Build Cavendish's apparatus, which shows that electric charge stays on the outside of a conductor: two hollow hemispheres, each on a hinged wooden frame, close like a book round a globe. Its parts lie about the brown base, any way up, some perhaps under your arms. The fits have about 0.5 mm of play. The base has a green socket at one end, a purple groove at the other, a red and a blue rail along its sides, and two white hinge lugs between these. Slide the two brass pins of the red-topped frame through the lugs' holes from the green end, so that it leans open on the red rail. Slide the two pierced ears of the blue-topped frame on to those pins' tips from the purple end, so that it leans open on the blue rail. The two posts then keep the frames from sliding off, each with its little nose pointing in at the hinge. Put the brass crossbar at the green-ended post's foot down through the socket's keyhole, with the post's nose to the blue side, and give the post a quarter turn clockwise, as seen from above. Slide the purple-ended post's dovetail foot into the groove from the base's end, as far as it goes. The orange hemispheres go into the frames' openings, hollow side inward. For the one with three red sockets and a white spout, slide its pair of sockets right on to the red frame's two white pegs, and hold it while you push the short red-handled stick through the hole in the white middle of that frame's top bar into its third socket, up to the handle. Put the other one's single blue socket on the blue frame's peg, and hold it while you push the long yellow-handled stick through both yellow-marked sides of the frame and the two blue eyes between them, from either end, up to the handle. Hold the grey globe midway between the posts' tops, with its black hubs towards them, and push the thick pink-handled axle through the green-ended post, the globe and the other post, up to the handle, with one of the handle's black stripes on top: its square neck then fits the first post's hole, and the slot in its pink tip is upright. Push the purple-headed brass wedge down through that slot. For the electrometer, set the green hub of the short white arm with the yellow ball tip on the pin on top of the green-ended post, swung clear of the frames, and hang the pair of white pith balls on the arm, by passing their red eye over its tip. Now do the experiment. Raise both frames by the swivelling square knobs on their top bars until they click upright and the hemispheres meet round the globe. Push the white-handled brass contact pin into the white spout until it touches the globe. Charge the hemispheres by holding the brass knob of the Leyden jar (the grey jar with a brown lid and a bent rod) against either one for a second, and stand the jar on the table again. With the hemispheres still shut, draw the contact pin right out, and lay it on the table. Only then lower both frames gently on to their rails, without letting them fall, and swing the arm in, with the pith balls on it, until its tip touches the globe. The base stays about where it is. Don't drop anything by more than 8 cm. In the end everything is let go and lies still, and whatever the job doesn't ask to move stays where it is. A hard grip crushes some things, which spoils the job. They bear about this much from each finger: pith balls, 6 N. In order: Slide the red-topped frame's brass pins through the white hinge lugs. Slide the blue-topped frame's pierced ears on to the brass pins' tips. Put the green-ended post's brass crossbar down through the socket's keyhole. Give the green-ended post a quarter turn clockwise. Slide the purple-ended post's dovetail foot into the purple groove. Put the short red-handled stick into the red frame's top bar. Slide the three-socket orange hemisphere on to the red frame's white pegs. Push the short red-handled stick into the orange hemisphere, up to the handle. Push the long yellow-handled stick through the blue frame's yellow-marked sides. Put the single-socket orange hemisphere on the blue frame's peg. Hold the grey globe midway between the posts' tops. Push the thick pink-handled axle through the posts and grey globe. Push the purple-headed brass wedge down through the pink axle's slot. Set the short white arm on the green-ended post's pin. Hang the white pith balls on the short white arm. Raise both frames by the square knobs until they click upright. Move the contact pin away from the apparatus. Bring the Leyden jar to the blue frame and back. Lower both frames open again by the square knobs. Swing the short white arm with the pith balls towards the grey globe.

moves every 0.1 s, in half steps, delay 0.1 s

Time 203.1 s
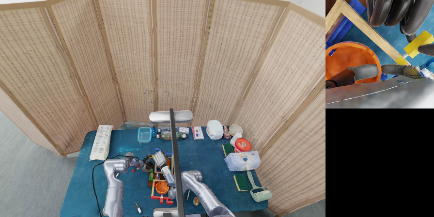C546 R497790398502592538435472571002e540712333 L481789404547507588500600492015e449686337

R498500500500508500500 L502500500
R498500500500508500500 L502500498
L504500498
R496500500 L506498498
L504500498
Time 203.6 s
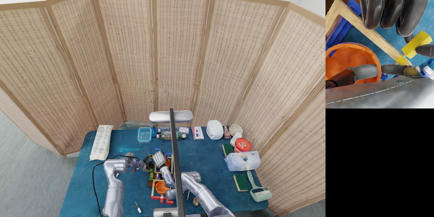C546 R497790398503592538437472573002e539713332 L482789403548507588500600492015e450686337

R498502500 L502500500
R496500500 L504500500
R496500500 L506500500
R494500500 L506500498
R494500500 L506500498
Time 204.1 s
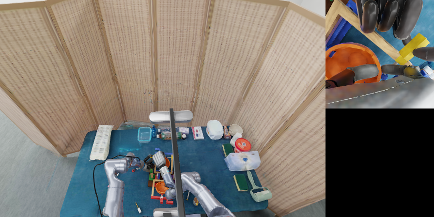C546 R497790398504592538438472573002e538713332 L482789403547507588500600492015e450686337

R494500500 L508500498
R492500500 L508500498
R492500500 L510500499
R492500500e508504500 L510500497
R500500500 L500500500
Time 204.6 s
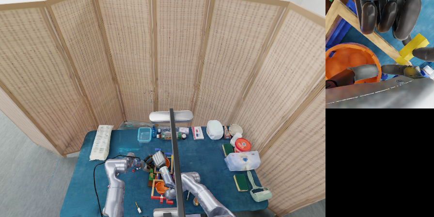C546 R497790398504592538439472574002e539714332 L482789404547507588499600493015e451686337

R500500500500500500500 L500500500500500500490
hold
hold
hold
hold
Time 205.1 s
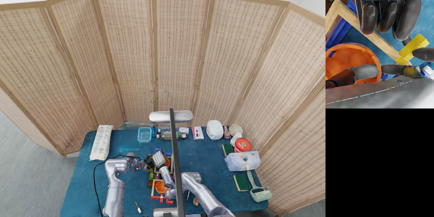C546 R497790398504592538438472574002e540714332 L482789404547507588499600493015e451686337

L500500500500500500517
L500500500500500500517
L502500500500500500514
L498500500500500500505
L496500500
L496500502
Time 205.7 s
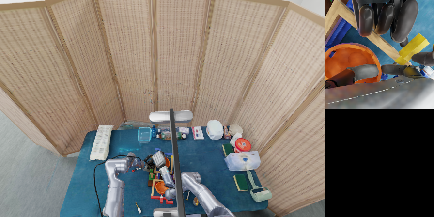C546 R497790398504592538438472574002e540714332 L483789404547507588500600492022e450686337

L496500502
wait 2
L491500488
L483498473
L475496471500498500500
L475492477502500500500
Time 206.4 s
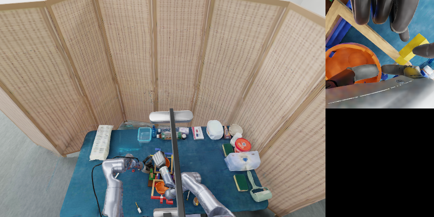C546 R497790398504592538438472574002e540714332 L480789399549507587499600493022e445684336

L465486488504504502500
L456482498504506504500
L444476495508510506500
L435476487510512506500
L437480487508508504500
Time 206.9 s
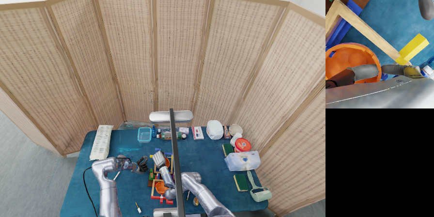C546 R497790398504592538438472574002e540714332 L468784397555504583494600499022e436680333

L443480481508508506500
L445478471508512506500
L441480469508510506500
L444480467508510506500
L446480463508510506500
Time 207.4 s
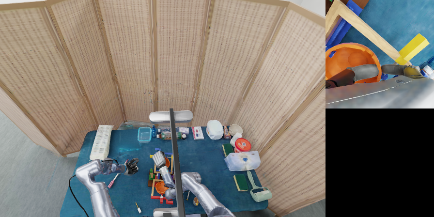C546 R497790398504592538438472574002e540714332 L452779389564502577487599508022e421675326

L446480463508510506500
L448480461508510508500
L450478457510512508500
L452480458510510508500
L452480456507510510500
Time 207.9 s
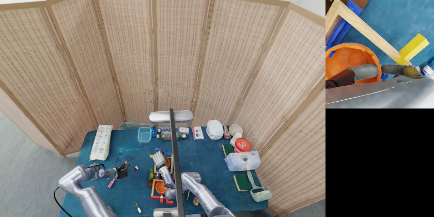C546 R497790398504592538438472574002e540714332 L441775379571502570481597517022e410671316

L454480452509512510500
L456480454509512510500e461484444
L456482452509510510500
L458480450509514512500
L458482450507512512500
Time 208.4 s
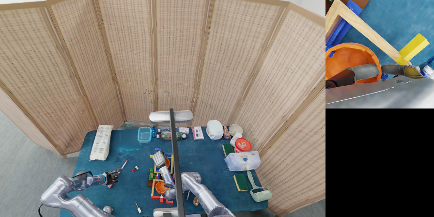C546 R497790398504592538438472574002e539714332 L428770365580505560473592528022e401666301

R500500500500500500516 L465484448509514514500
R500500500500500500516 L467486442511514517500
R500500500500500500510 L467490446509510514500
L481492473504504506500
L496496496
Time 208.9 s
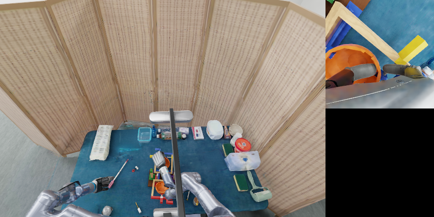C546 R496790398504592538438472573010e540712333 L421768354584510553466587537022e397663291

R504482494 L504498502
R503464486
R525456485495496510500e544458532
R549460484491490518500e576452538
R573468492489490519496
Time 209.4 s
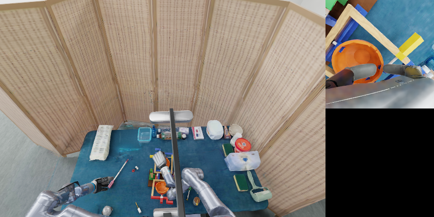C546 R502782394493594533438470572010e548706337 L421767354584510553466587537022e397663291

R577476492487486517500
R562488495491490512500
R562490495491490514500
R565490487487486519500
R564492495491492512500
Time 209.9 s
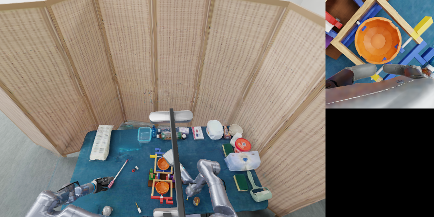C546 R515778392475594523436466569010e566699340 L422768354584510553466587537022e397663291

R557498489487492513500
R555500481481490523500
R567508481481496521500
R553516477481498521500
R535524472477502523500
